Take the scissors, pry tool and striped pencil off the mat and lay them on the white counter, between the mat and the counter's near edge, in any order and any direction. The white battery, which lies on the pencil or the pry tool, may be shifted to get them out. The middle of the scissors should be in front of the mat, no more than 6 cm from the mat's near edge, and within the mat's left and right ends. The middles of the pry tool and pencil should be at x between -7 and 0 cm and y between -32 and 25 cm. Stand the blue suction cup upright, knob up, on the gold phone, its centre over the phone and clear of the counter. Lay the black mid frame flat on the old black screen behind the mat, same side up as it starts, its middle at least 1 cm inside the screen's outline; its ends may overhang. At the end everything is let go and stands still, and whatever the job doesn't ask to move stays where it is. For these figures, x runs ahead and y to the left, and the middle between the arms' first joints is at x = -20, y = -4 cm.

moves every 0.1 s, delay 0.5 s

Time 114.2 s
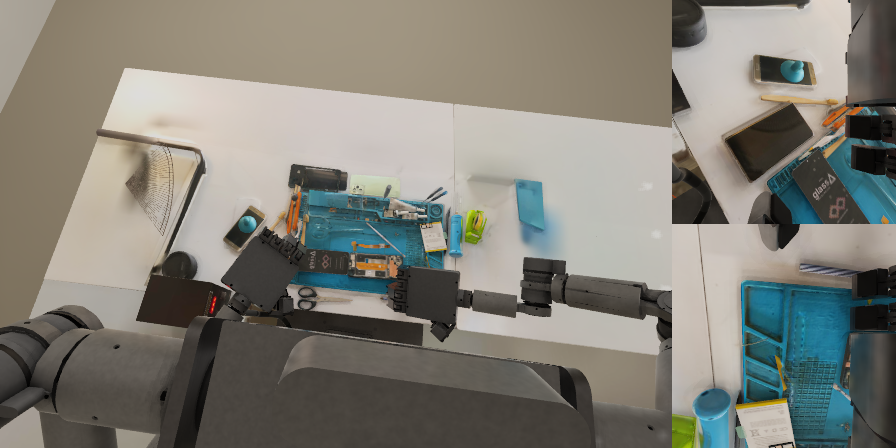C573 R560747270533593514558491419071e645647256 L461719288475596511492487599076e417647189

R499500492
R499501492499501500500
R499501495
hold
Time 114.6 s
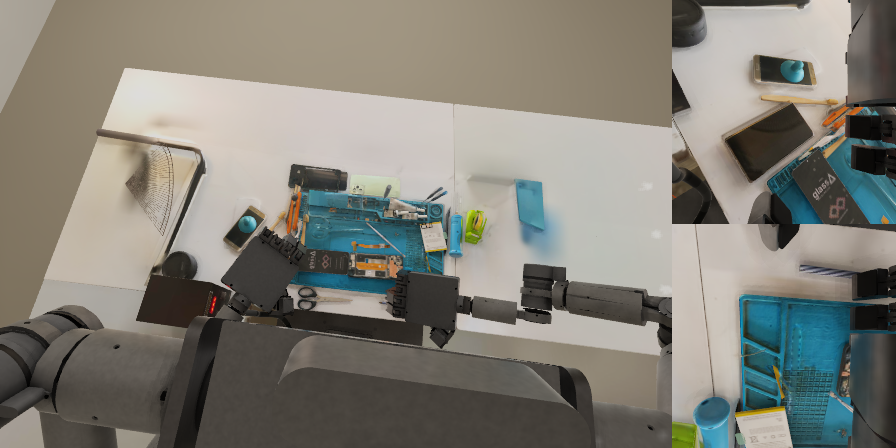C573 R559746267533593514558492419071e646649253 L461719288475596511492487599076e417647189

hold
hold
R500493501
R500486503
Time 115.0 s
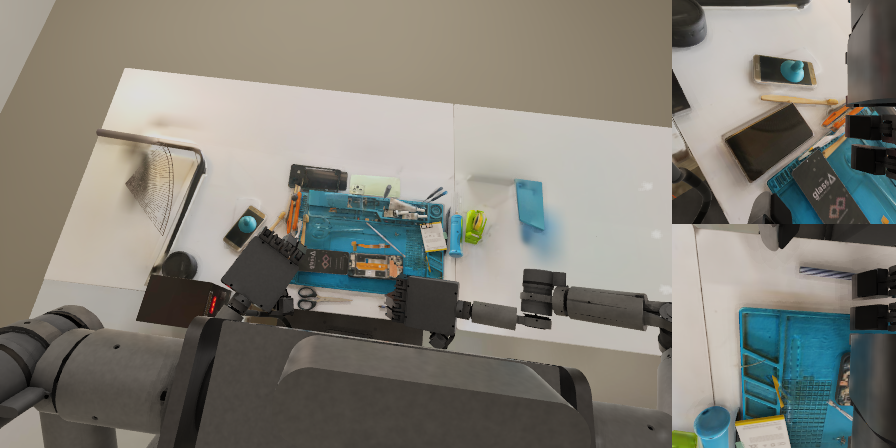C573 R558746264533593513558491419071e647650251 L461719288475596511492487599076e417647189

R495483515500503500500
R491482526501506500500
R481490539502516500500
R473499549503525499500
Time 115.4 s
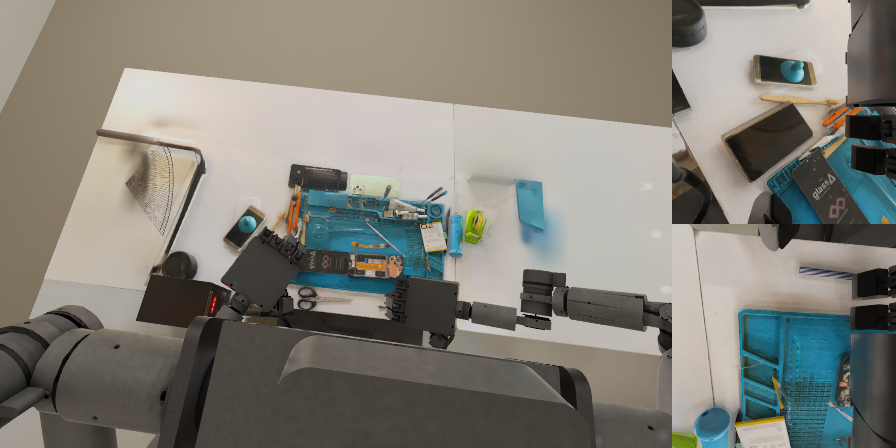C573 R558746264533593513558490419071e647649251 L461719288475596511492487599076e417647189

R470504547501528500500
R468501544501527501500
R478501523500517502500
R477504524498520502500
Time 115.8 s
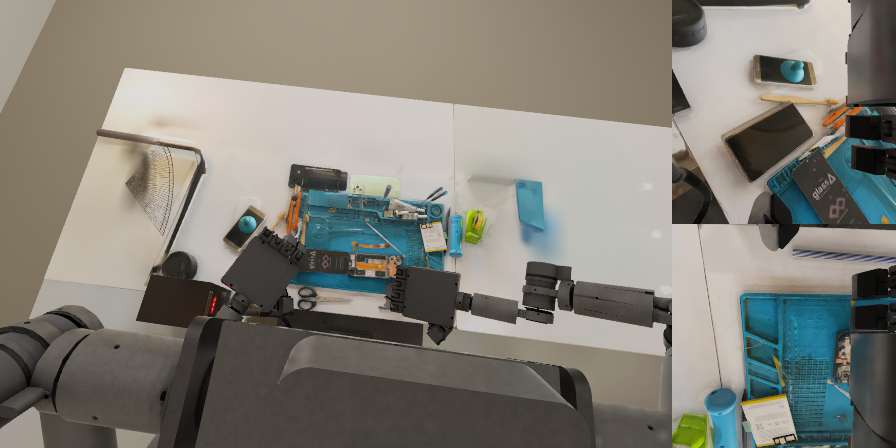C573 R556740272535593510550491414071e646650250 L461719288475596511492487599076e417647189

R473503546501526499500
R465502542500528502500e386494480
R467501536502521506500
R478500517501509507500
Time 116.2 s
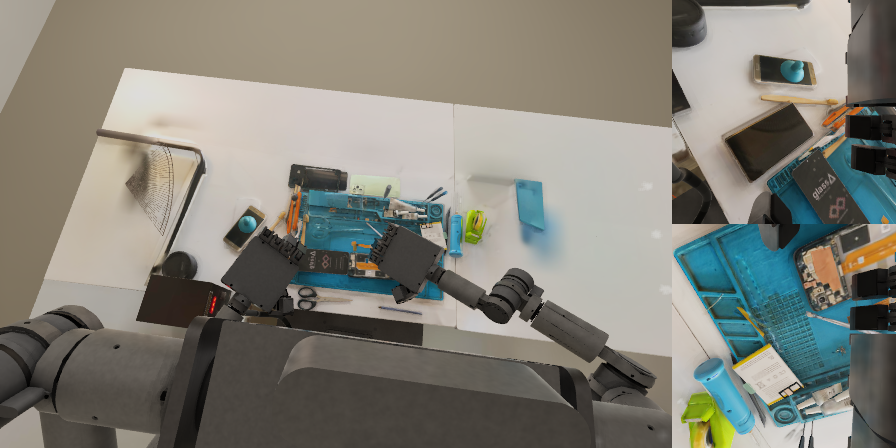C573 R545740294539592502516496401072e626671229 L461719288475596511492487599076e417647189

R496499504
hold
hold
hold
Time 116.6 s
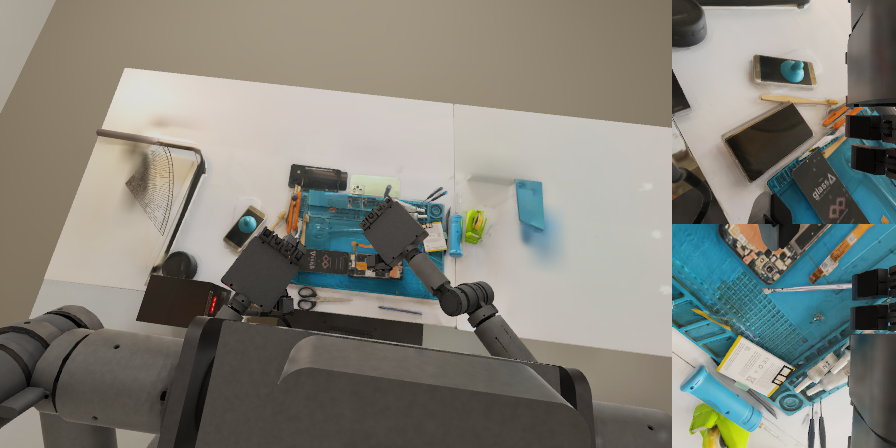C573 R539742310541591492484499401072e592675218 L461719288475596511492487599076e417647189

hold
R499502501500503501500
R499503501500506501500
R498504499499508502500
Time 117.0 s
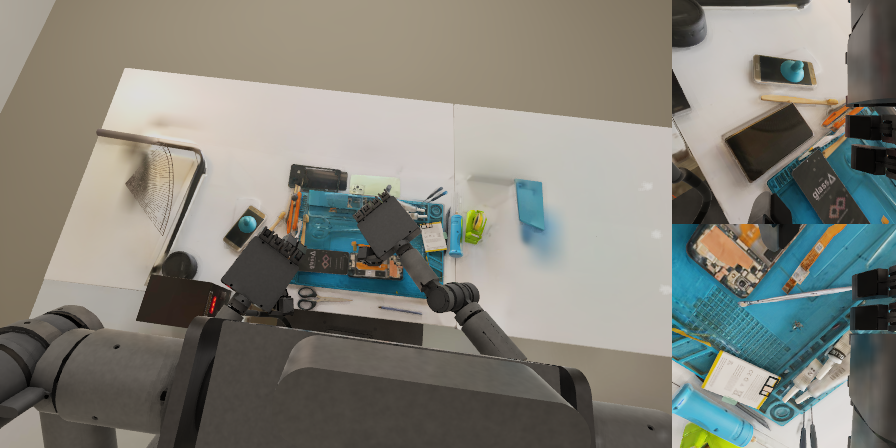C573 R533742314535593490476499403072e587673221 L461719288475596511492487599076e417647189

R497505497498508503500
R499505499499508502500
R499505500499508502500
R499504500499508502500
R499504500499508502500
R499504500500504501500
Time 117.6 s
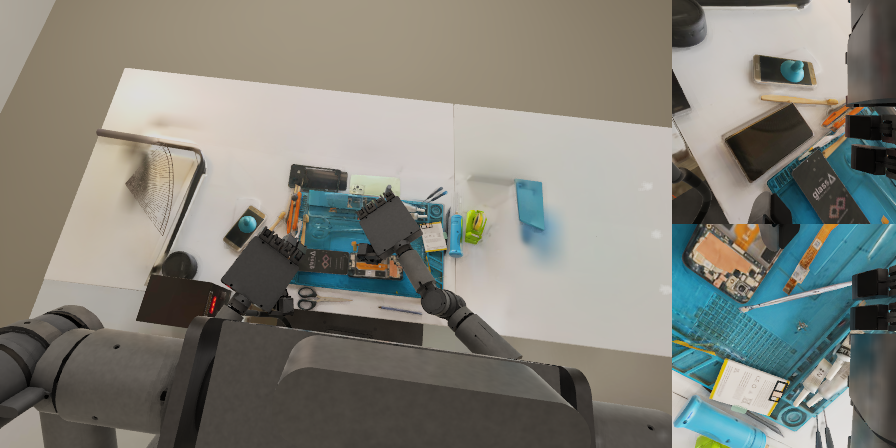C573 R534743314531594486466497406072e587672223 L461719288475596511492487599076e417647189

R499504500500501500500
R500505500
R500505500
R500503500
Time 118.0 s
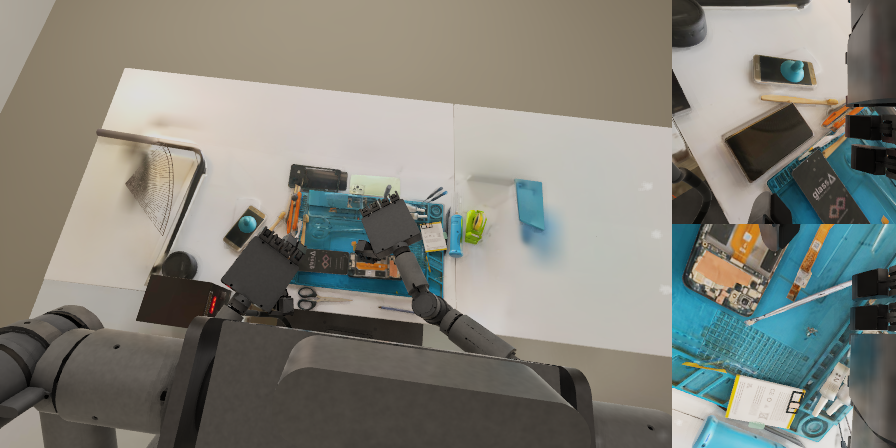C573 R533745314526595481456494410072e586671225 L461719288475596511492487599076e417647189

hold
hold
hold
R500501500
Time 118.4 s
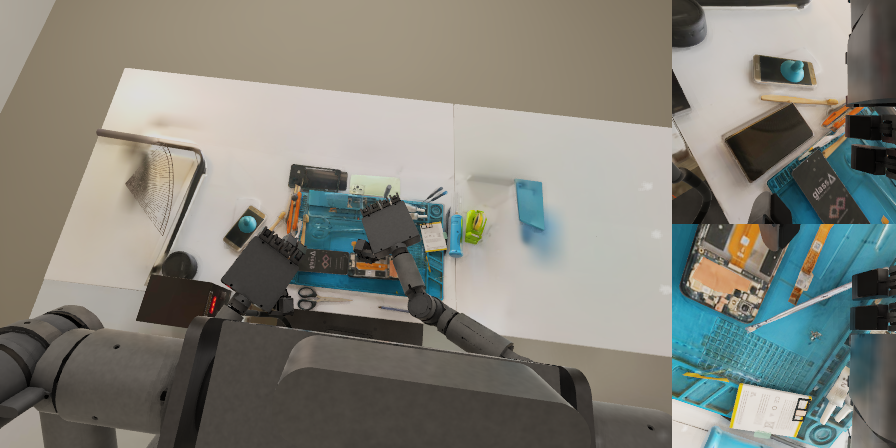C573 R533747314524595480452493413072e586670228 L461719288475596511492487599076e417647189

R500502500
hold
hold
hold
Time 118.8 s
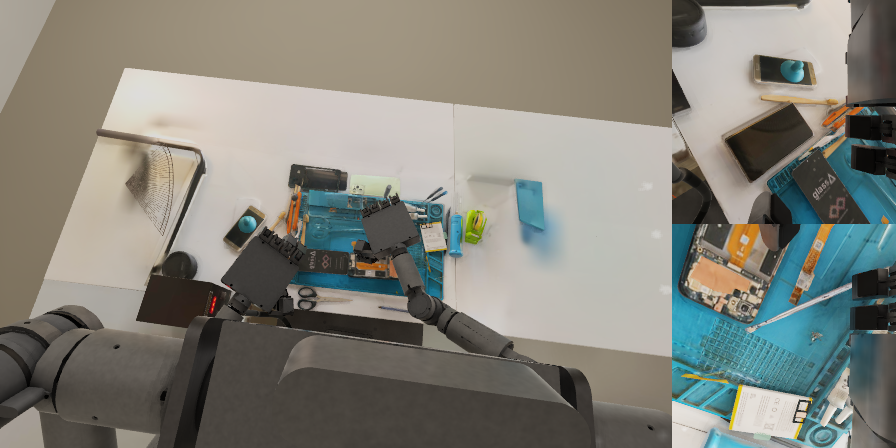C573 R533748314524595480452493412072e586670229 L461719288475596511492487599076e417647189

hold
R502501498
R504502497
R505501495
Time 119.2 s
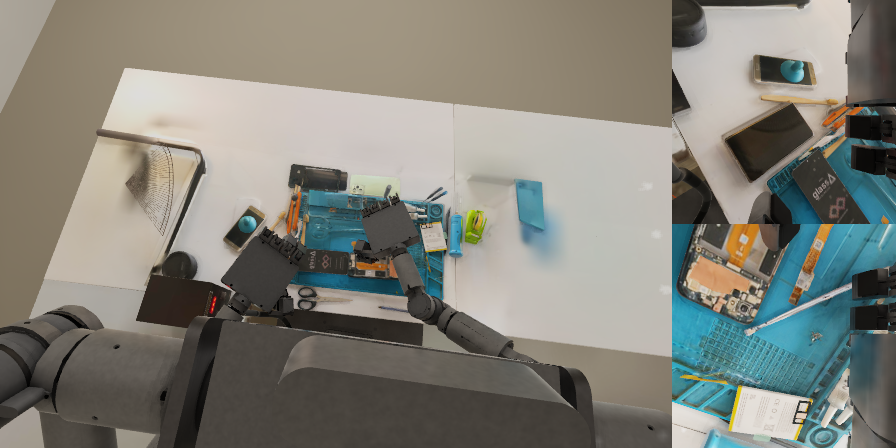C573 R533748314524595480452493412072e586670229 L461719288475596511492487599076e417647189

R506500494
R507501494
R507501494
R507501493
R507500493e512504496
R507500494e512503498
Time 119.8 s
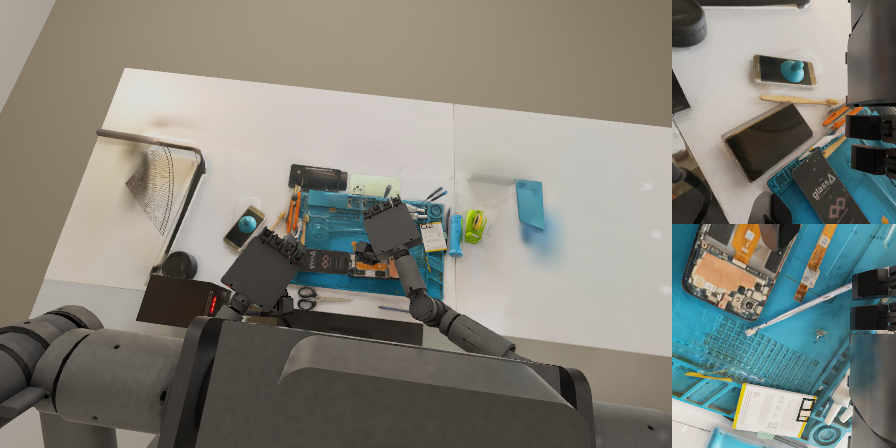C573 R534748313524595480452494412072e587671227 L461719288475596511492487599076e417647189

R506501494
R504501497
hold
hold
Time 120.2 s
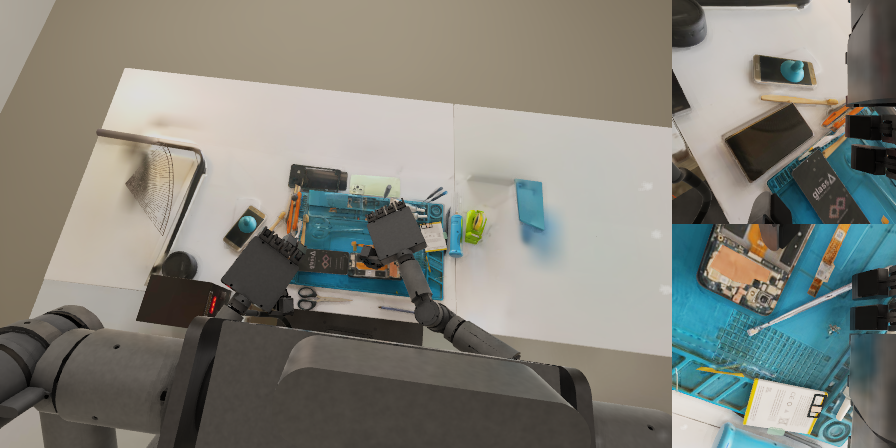C573 R537748310524595480452493413072e590672223 L461719288475596511492487599076e417647189

hold
R503500496
R507500493
R509500491
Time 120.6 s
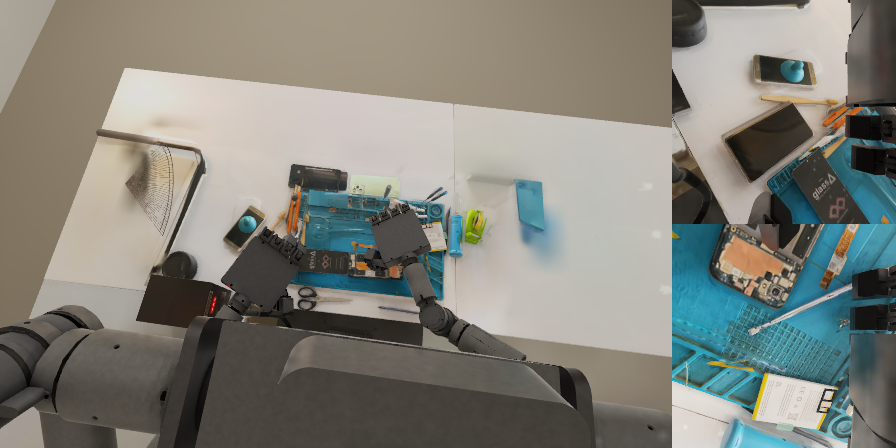C573 R539748308524595480452494412072e593674222 L461719288475596511492487599076e417647189

R510501491
R510501491
R509500491
R509501491
R509501492e513502496
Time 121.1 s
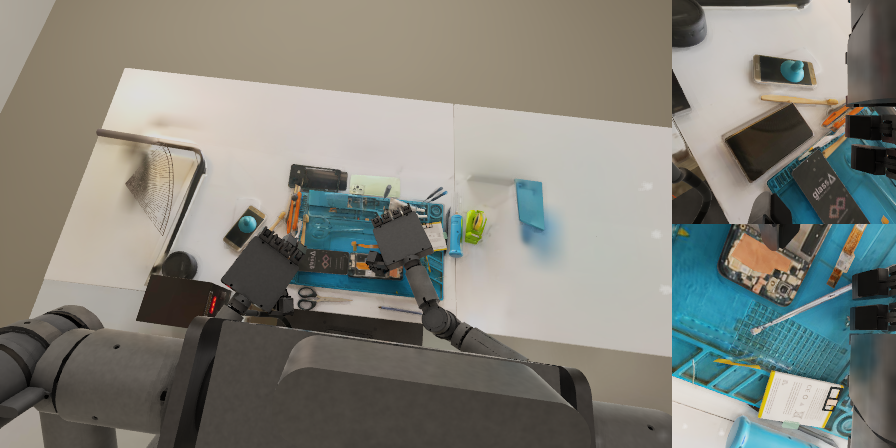C573 R540748307524595480453494412072e595674220 L461719288475596511492487599076e417647189

R507501493e512501498
R506500495
R505500496
R505501495
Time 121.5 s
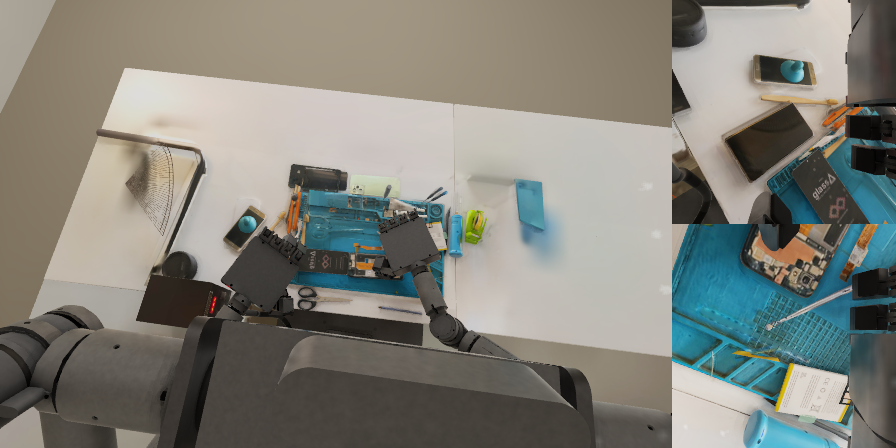C573 R545748303524595480452494412072e599675215 L461719288475596511492487599076e417647189

R505501495
R505500496
R505500496
R504501495
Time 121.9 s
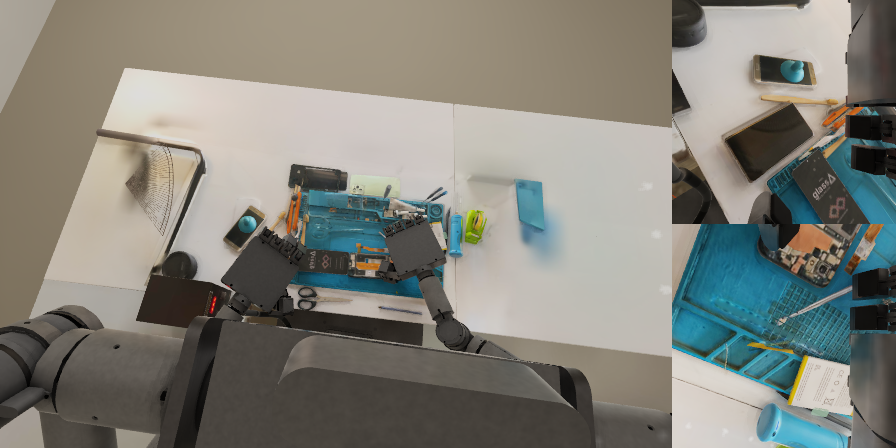C573 R548748300524595480452494412072e603676213 L461719288475596511492487599076e417647189

R502500497
hold
hold
hold
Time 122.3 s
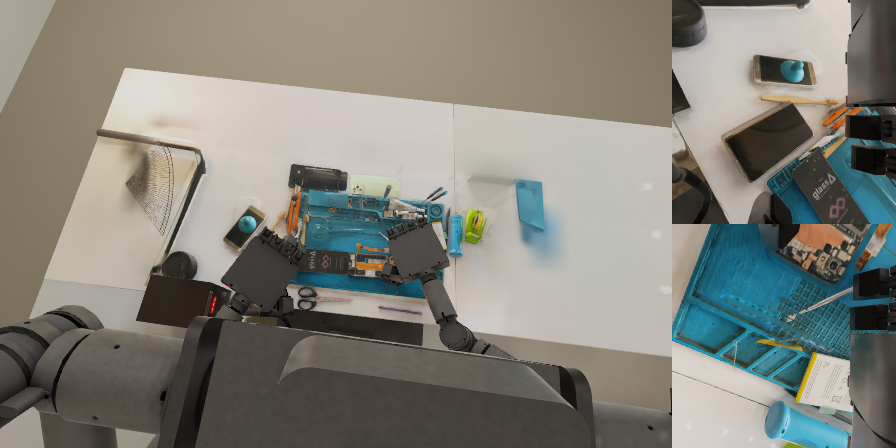C573 R550748298524595480452494412072e604676211 L461719288475596511492487599076e417647189

hold
R499495503
R496490505
R488494514500497501500
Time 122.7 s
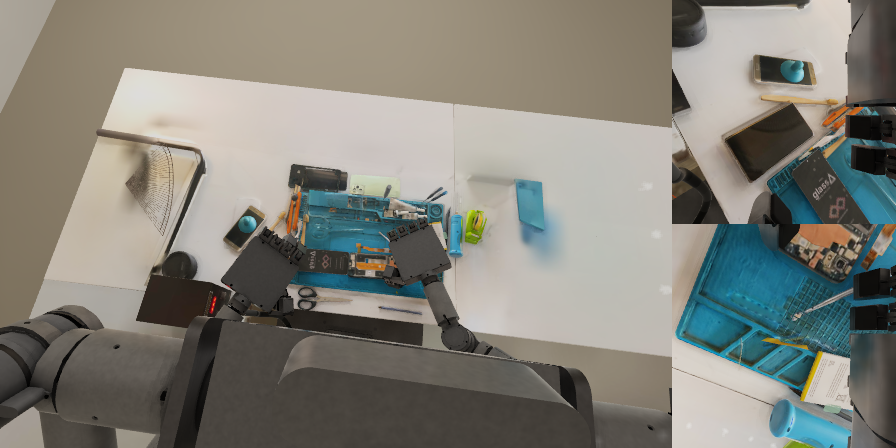C573 R550748297524595480452494412072e605676210 L461719288475596511492487599076e417647189

R482498523499494501500
R482498526499494500500
R482498524499495501500
R490502515500497500500
R496506507
R499506502
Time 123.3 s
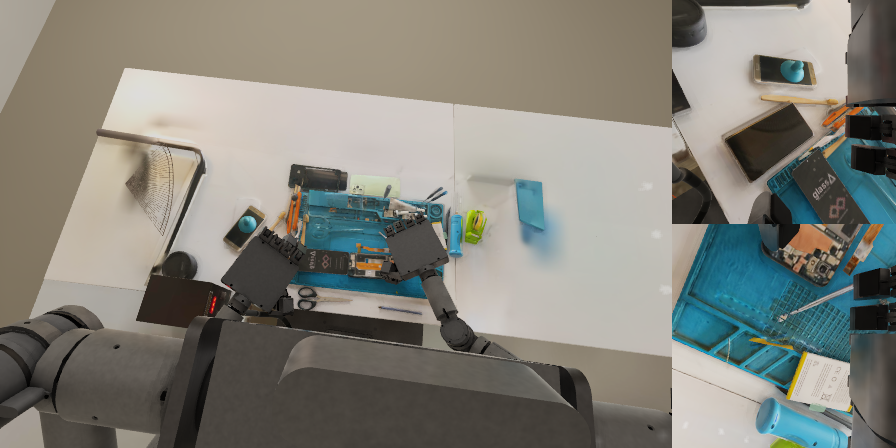C573 R548746300524595480454493411072e604676212 L461719288475596511492487599076e417647189

R501504501e505499508
R500503500e505499506
hold
hold
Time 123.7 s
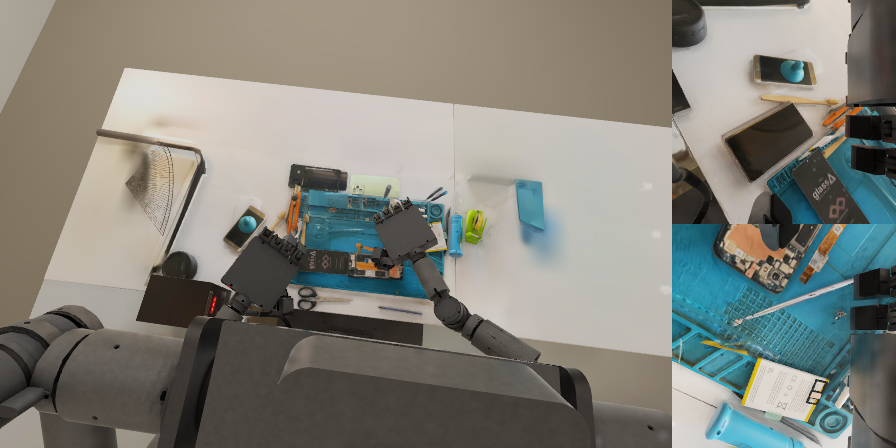C573 R542747309524595480461491409072e601675223 L461719288475596511492487599076e417647189

hold
hold
R501500501500501500500
R501499501500503500500
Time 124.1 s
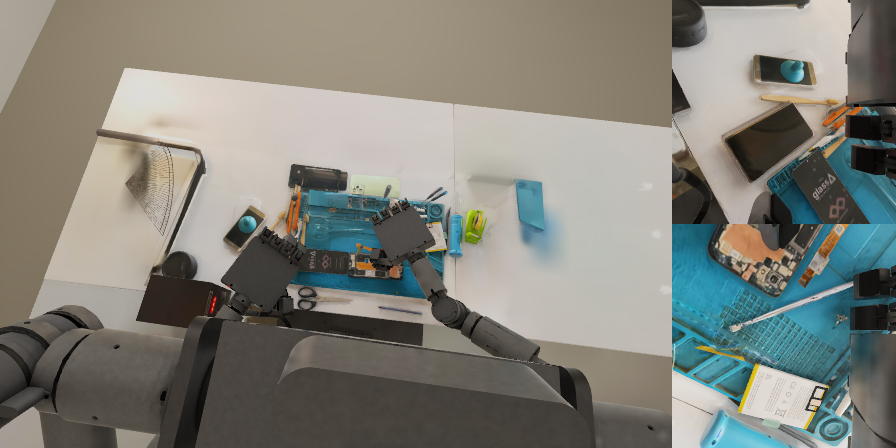C573 R541748310524595481461491408072e601674226 L461719288475596511492487599076e417647189

R501500501500503500500
R500500501499503501500
R501499502500504501500
R501500501500504500500
R500500501500503500500
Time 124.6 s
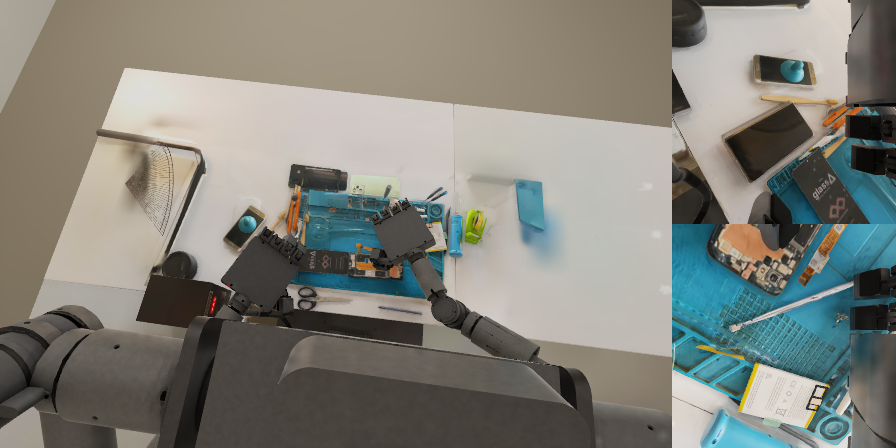C573 R542748310525595481460492409072e601674226 L461719288475596511492487599076e417647189

R500500501500503500500
hold
hold
hold
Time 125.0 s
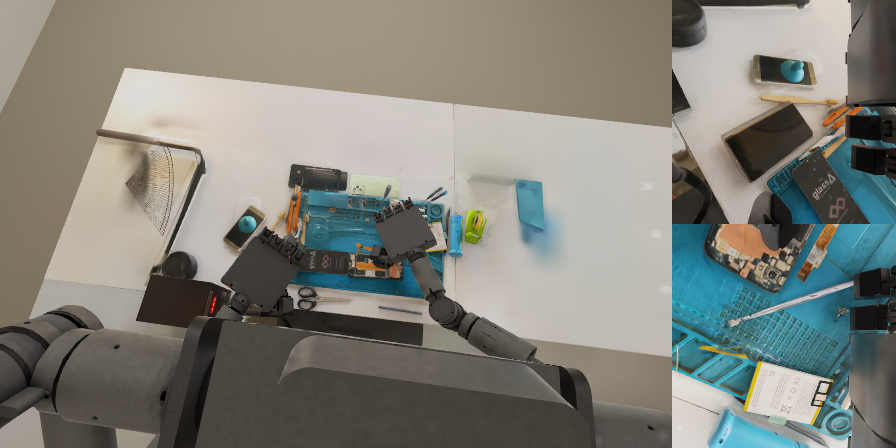C573 R542748310524595479455492411072e599674225 L461719288475596511492487599076e417647189

hold
R503500496
R507500492
R509500491
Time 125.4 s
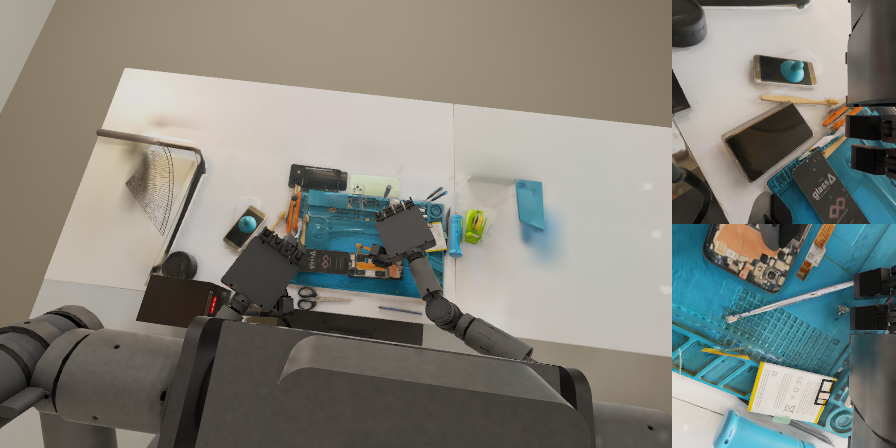C573 R542748311523595479453492412072e598674225 L461719288475596511492487599076e417647189

R509500490500501499500
R509501489
R508501490
R507500492
R505500493501500499500
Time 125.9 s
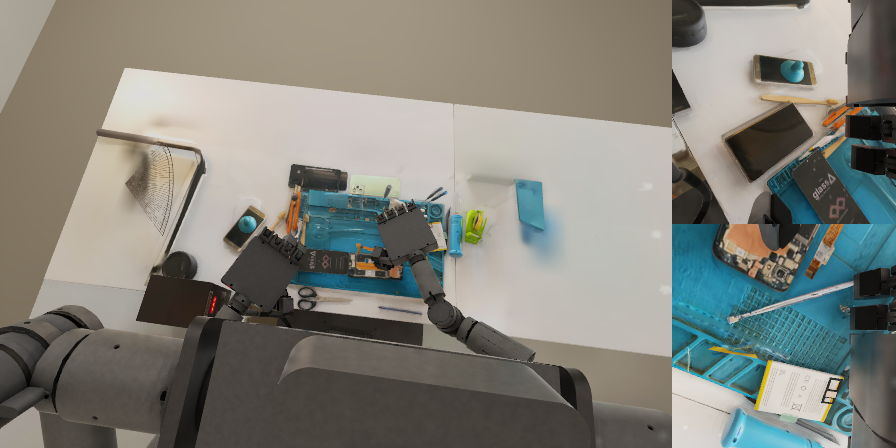C573 R544748309523595479453492412072e599675223 L461719288475596511492487599076e417647189

R505500494
R505501494e508501498
R506501494e508501498
R506500494500500499500
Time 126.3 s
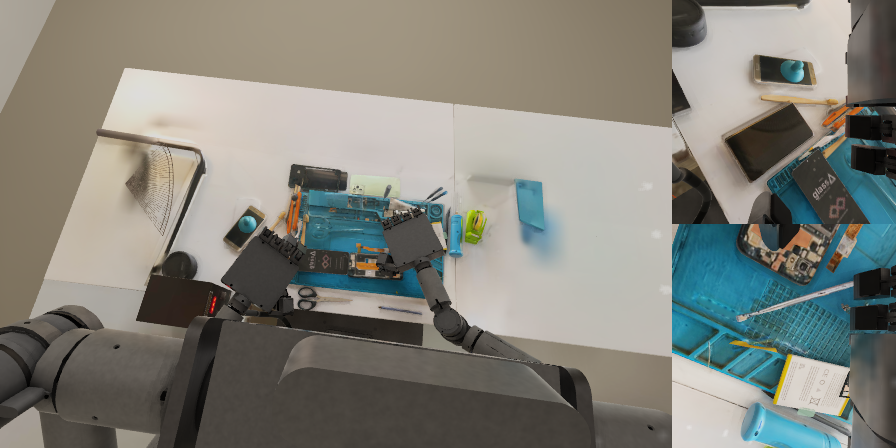C573 R547748305523595479452492413072e602675219 L461719288475596511492487599076e417647189

R505500494
R504500494
R503501497
hold
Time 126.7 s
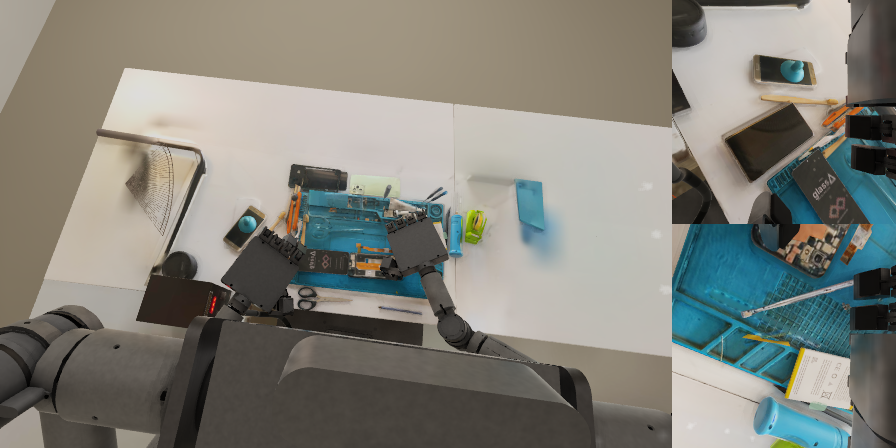C573 R550748302524595479451493413072e605676216 L461719288475596511492487599076e417647189

hold
hold
R502494499500498499500
R504489499500497499500
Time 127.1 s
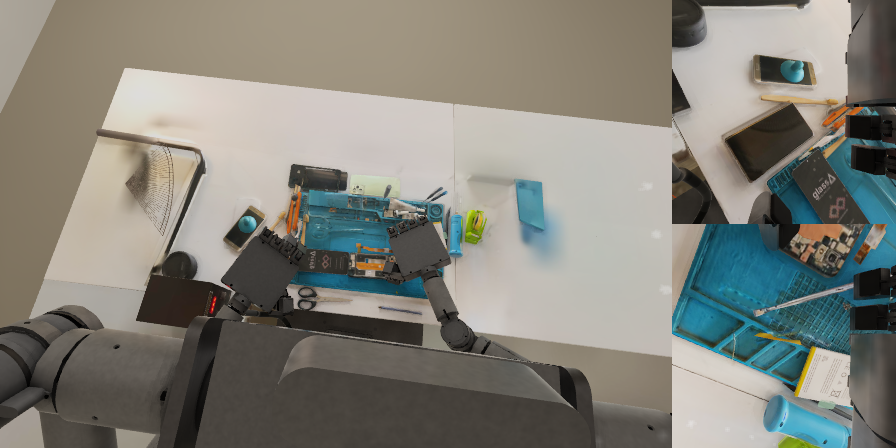C573 R551748299525595479452493413072e606676214 L461719288475596511492487599076e417647189

R510493498500493501500
R515497498500488501500
R520499498499486500500
R519499498499486500500
R516501499500490500500
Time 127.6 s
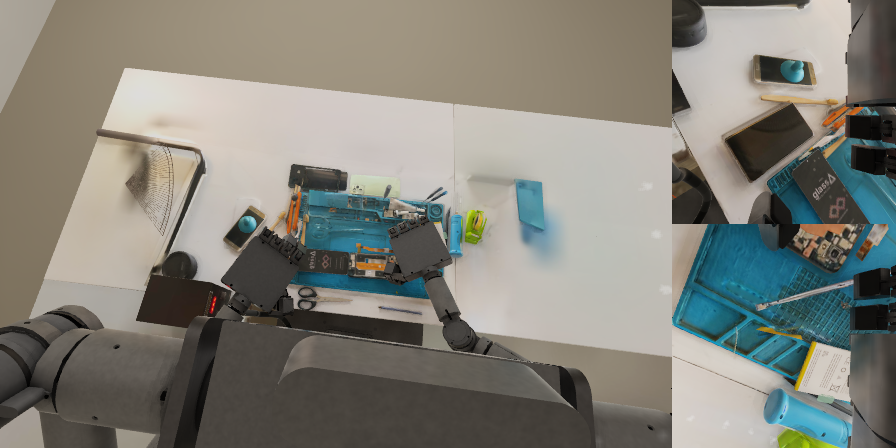C573 R552746299527594480454494412072e609676213 L461719288475596511492487599076e417647189

R513503500501492500500
R508506501501496499500
R505509502
R500505500
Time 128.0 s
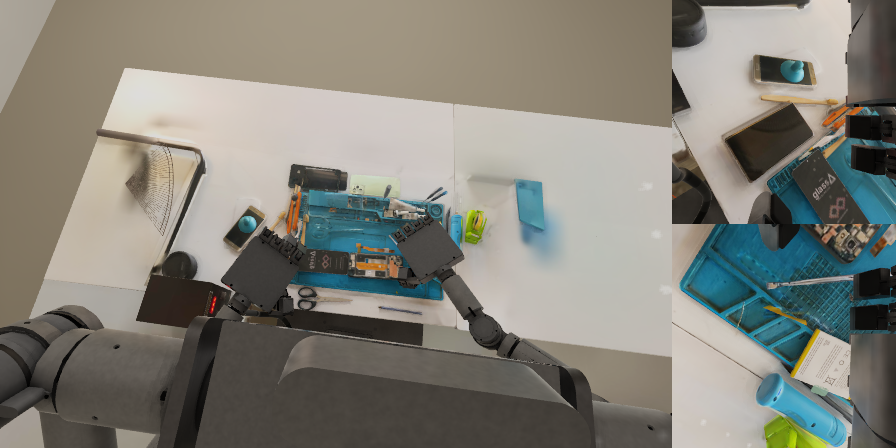C573 R558745298528595483470492405072e621675213 L461719288475596511492487599076e417647189

hold
hold
hold
R497499504
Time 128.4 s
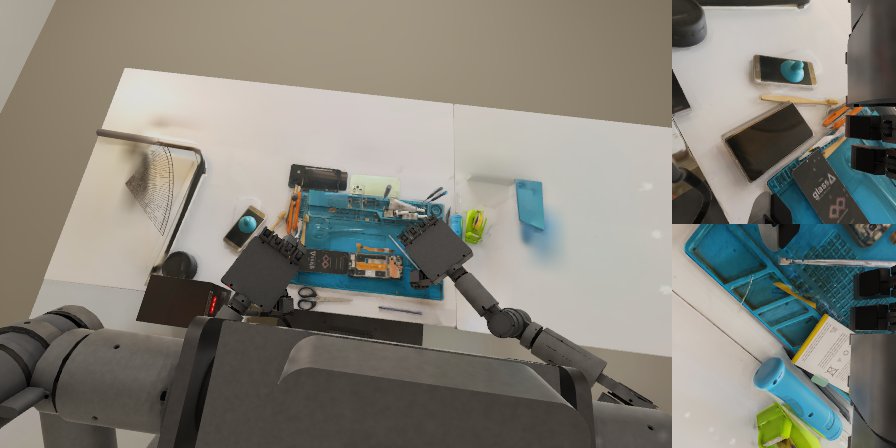C573 R562747298529595486479493403072e631673218 L461719288475596511492487599076e417647189

R495499508
R493499510
R492499511
R491499511
R491500511
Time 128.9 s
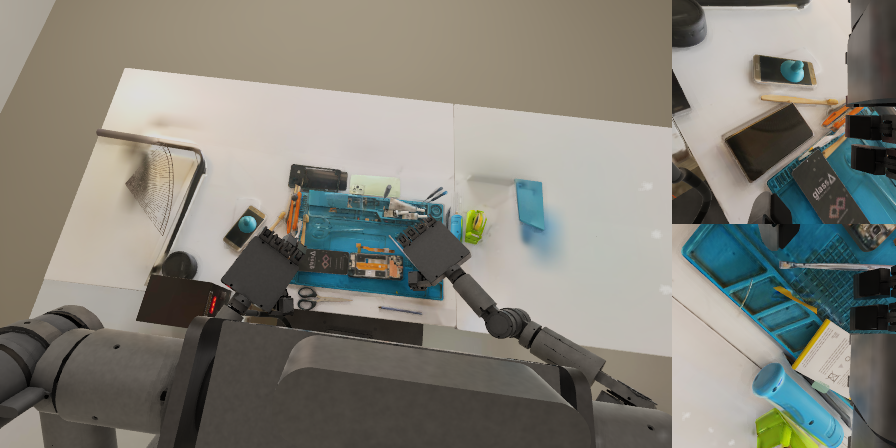C573 R562748297529595487479493402072e630673219 L461719288475596511492487599076e417647189

R491500511
R492499511
R492499511
R492500511
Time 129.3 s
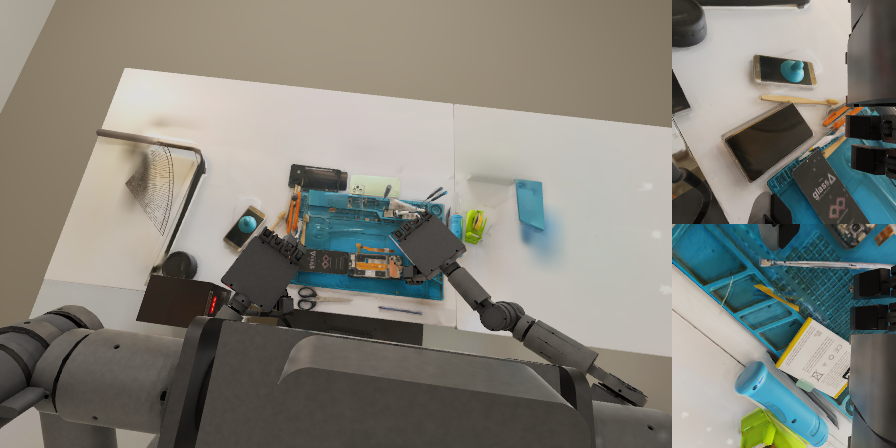C573 R559747301530595487479493402072e628673222 L461719288475596511492487599076e417647189

R495498507
R497496503
R496497499500504500500
R495498496500508499500
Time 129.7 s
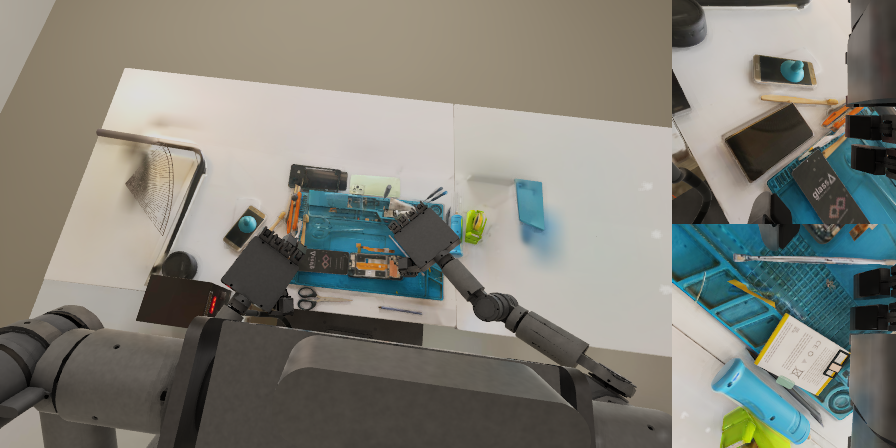C573 R556747307529595487478493403072e624673226 L461719288475596511492487599076e417647189

R493498494500510500500
R491498494500511500500
R492499494500510499500
R491498494500510500500
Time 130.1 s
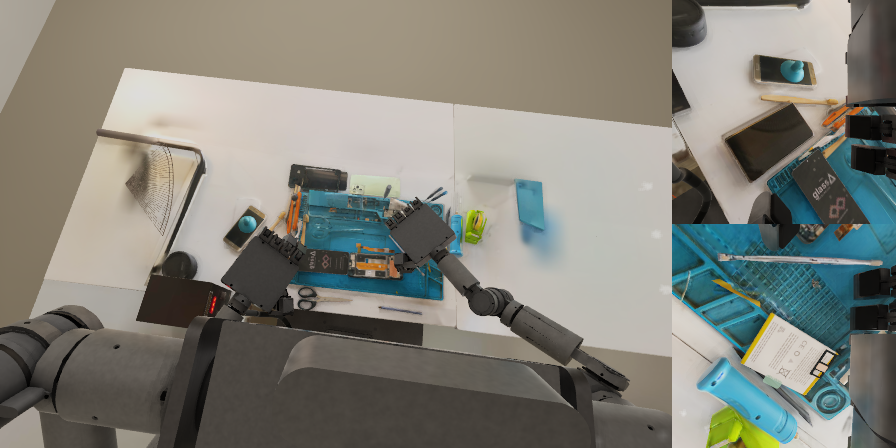C573 R554747309530594487478494403072e620674228 L461719288475596511492487599076e417647189

R492498495500511500500
R492498494500511499500
R492498495500509499500
R493498496500508500500
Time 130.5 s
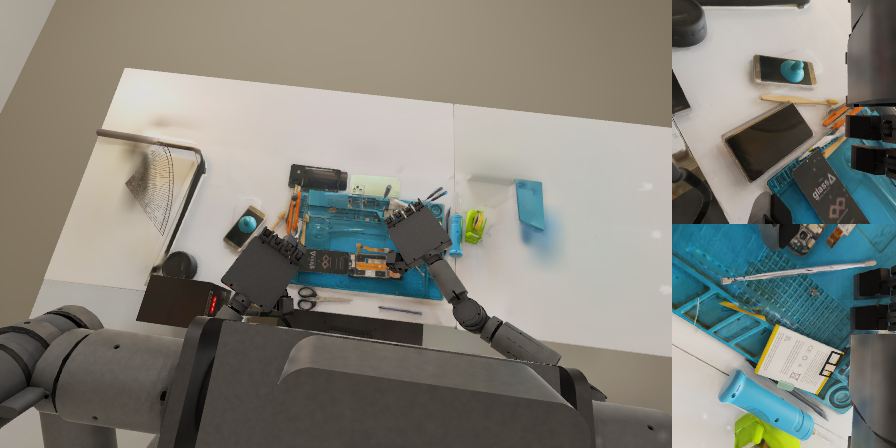C573 R551745308530594484464495407072e610676221 L461719288475596511492487599076e417647189

R496499498500504500500
R498500499
hold
hold
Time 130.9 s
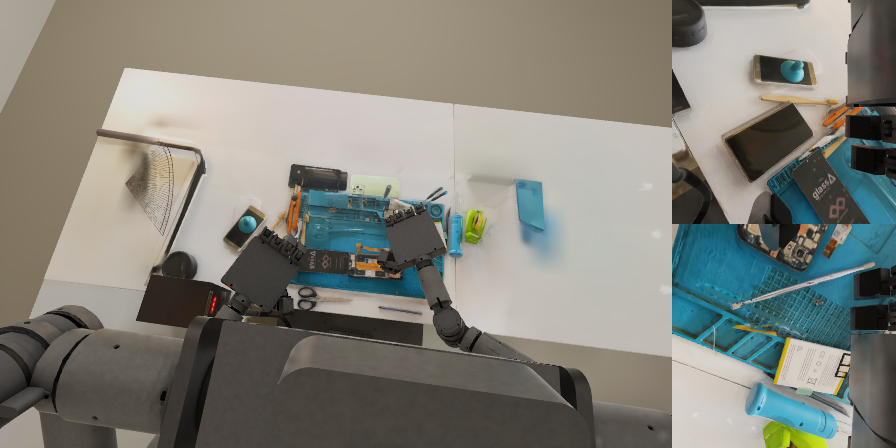C573 R549744306528594479449496414072e600675218 L461719288475596511492487599076e417647189

R497501502500499496500
R494501505500498493500
R492500507499497493500
R492501506499496493500
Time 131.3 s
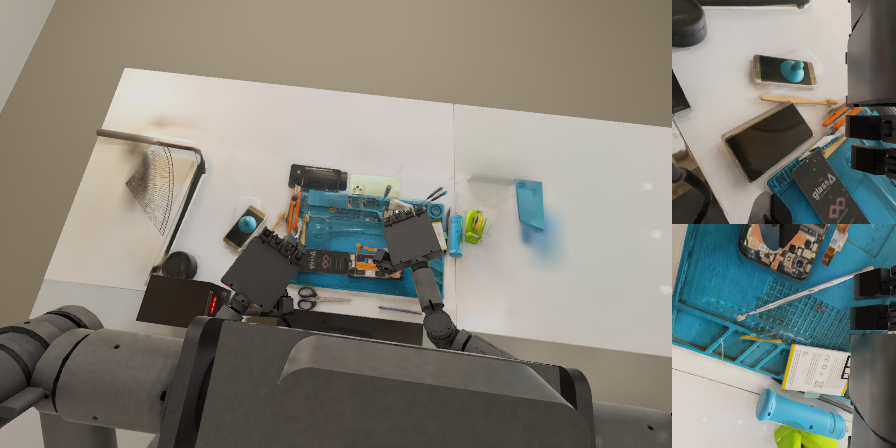C573 R547744305527594478445496417072e596674218 L461719288475596511492487599076e417647189

R494503505500497495500
R497505503500498496500
R500503501e501499509
Re504500506
hold
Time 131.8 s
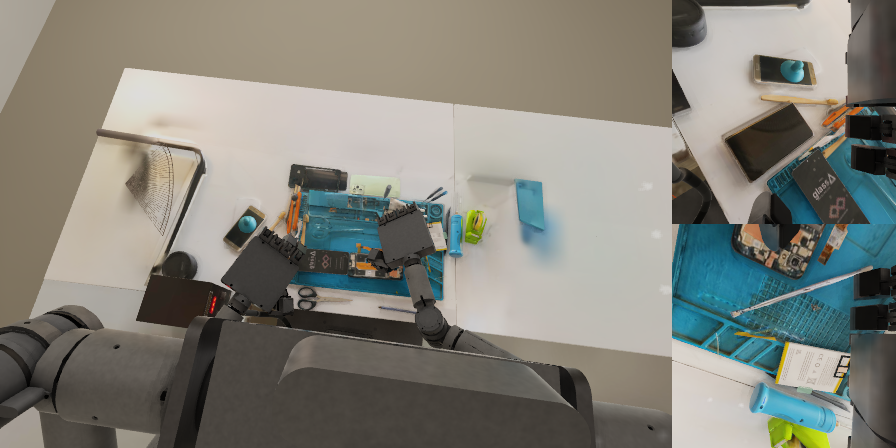C573 R546745307537590477447500415072e592673221 L461719288475596511492487599076e417647189

hold
hold
hold
R499500500
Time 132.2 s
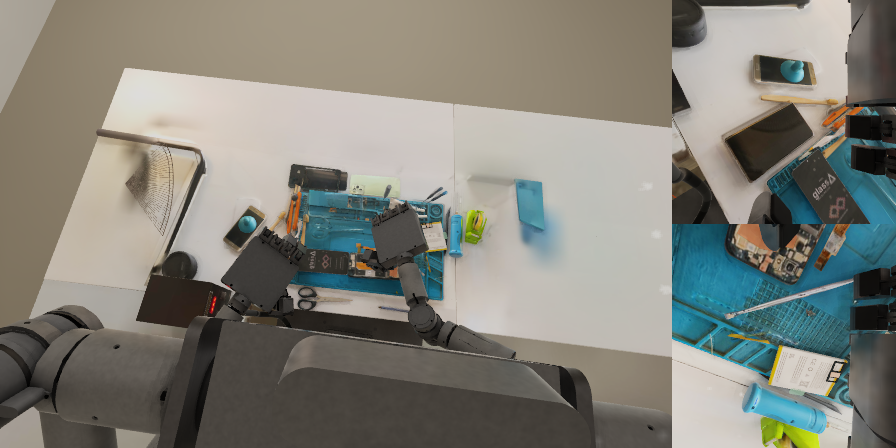C573 R544747307541588478449502414072e590672224 L461719288475596511492487599076e417647189

R498500499
R499501499
R500503499
R500503500
R500502500
Re504500505
Re504500505
hold
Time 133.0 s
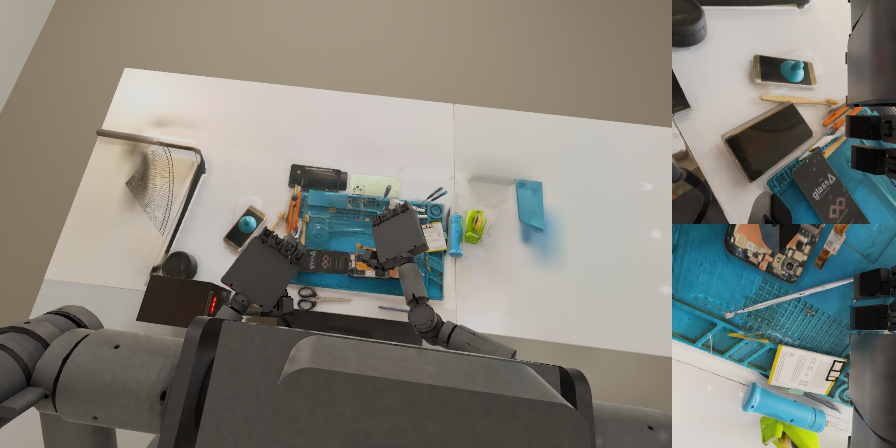C573 R544747308542588478449502414072e590672225 L461719288475596511492487599076e417647189

hold
hold
hold
hold
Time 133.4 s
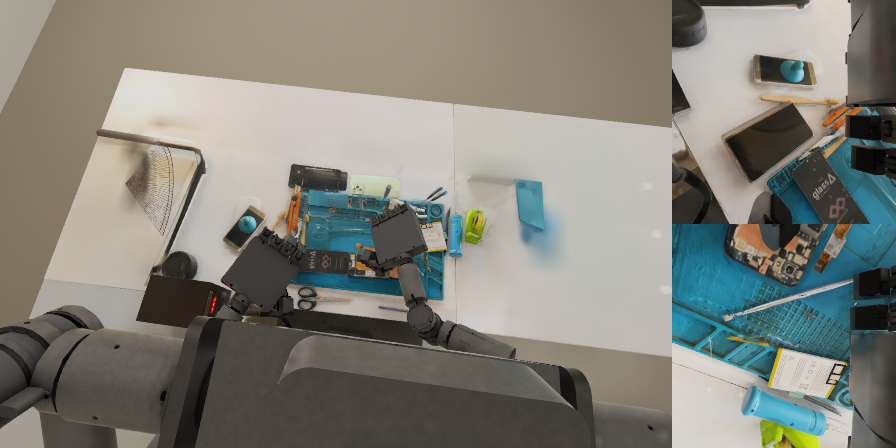C573 R544747307542588478450503414072e590672226 L461719288475596511492487599076e417647189

hold
hold
hold
hold
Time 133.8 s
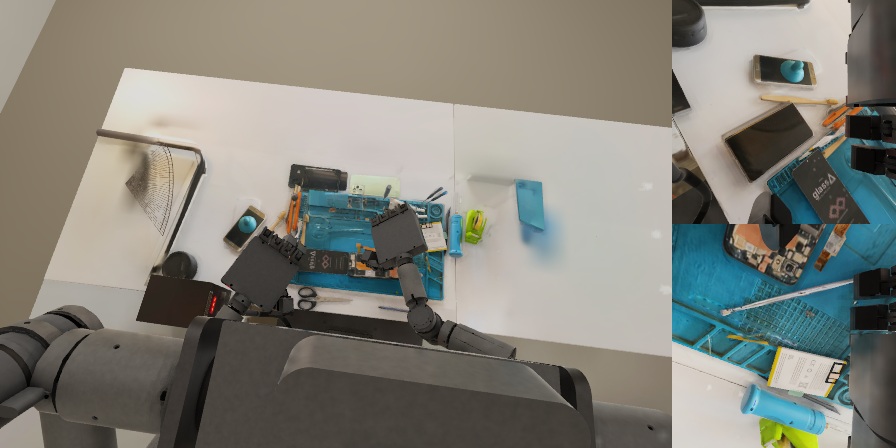C573 R544747308542588478450503414072e591672226 L461719288475596511492487599076e417647189

hold
R501501499
R502501497
R504500496
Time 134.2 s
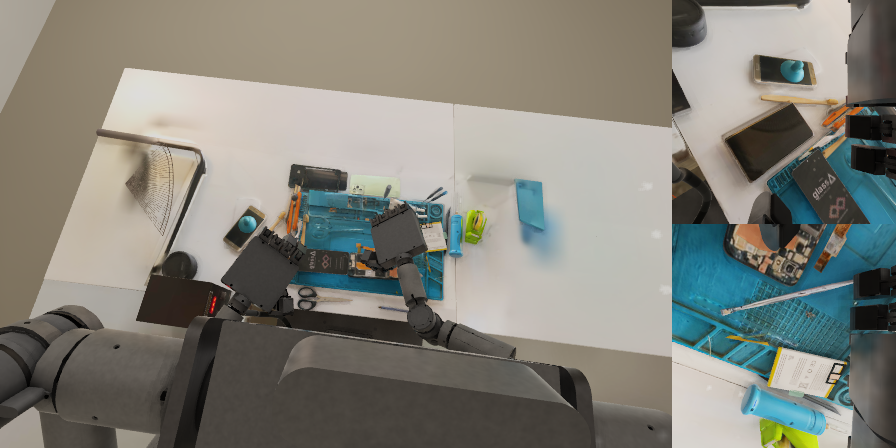C573 R544748307542588478450503414072e591672226 L461719288475596511492487599076e417647189

R504500495
R504501494
R504501494
R505500495e510502500
R505500495e510502501
R504501495
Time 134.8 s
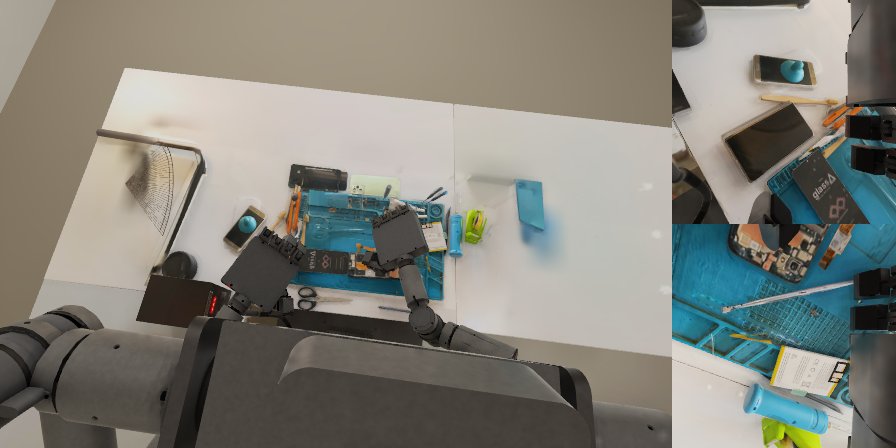C573 R545748306542588479450503414072e592672225 L461719288475596511492487599076e417647189

R504500495
R505500495
R504501495
R502501497
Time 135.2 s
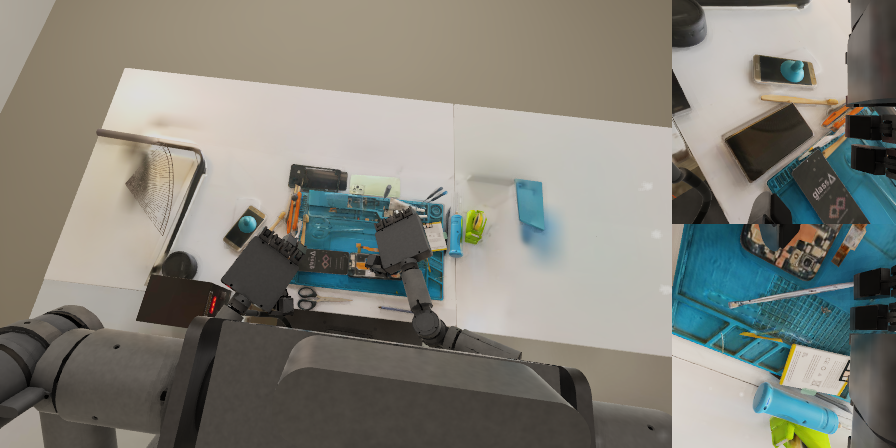C573 R547748304541588478449502414072e595673224 L461719288475596511492487599076e417647189

hold
hold
hold
R501497500500500501500
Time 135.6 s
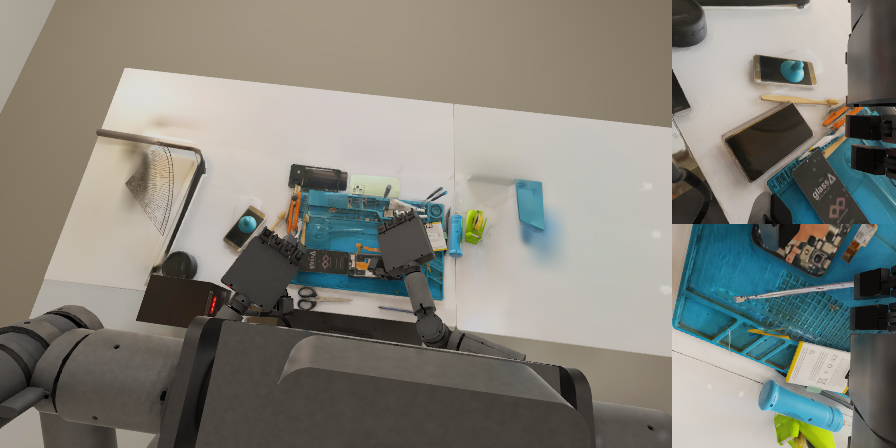C573 R548748302542588478450503414072e597674223 L461719288475596511492487599076e417647189

R502494500499500503500
R503497501499500504500
R504499501499500503500
R504500501499500502500
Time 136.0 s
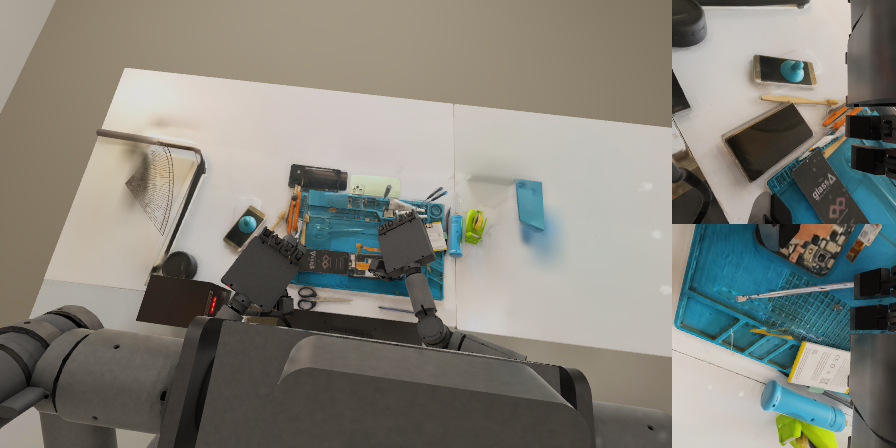C573 R549748302542588478450503414072e598674222 L461719288475596511492487599076e417647189

R502502501499500502500
R502503501
R501503501
R500502500
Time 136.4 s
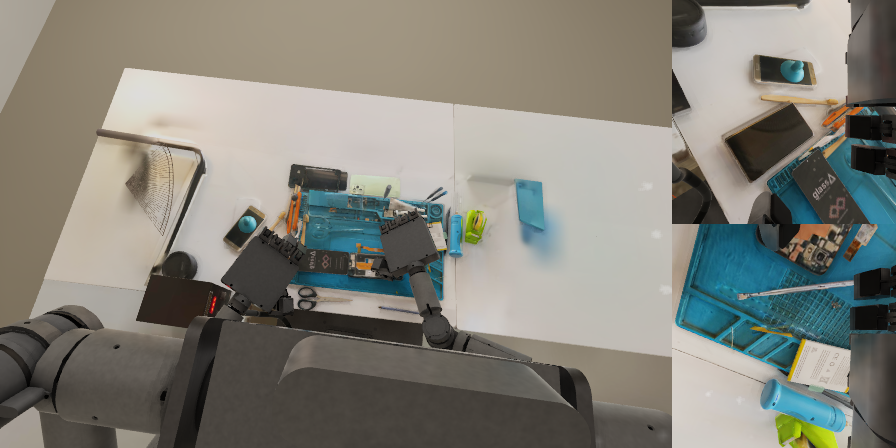C573 R549746302539590478450500413072e601675221 L461719288475596511492487599076e417647189

hold
hold
hold
R502500498500498501500
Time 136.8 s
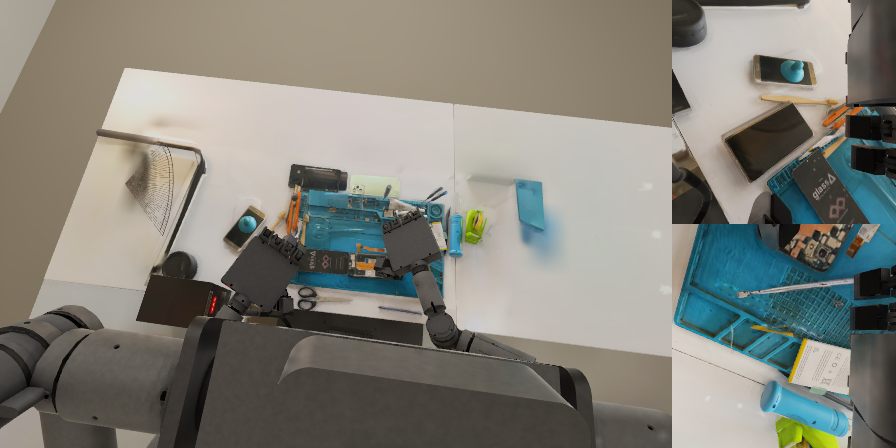C573 R550747302536590477450498413072e602675221 L461719288475596511492487599076e417647189

R503500496500497500500
R505500496500498500500
R504501495500497500500
R505501495
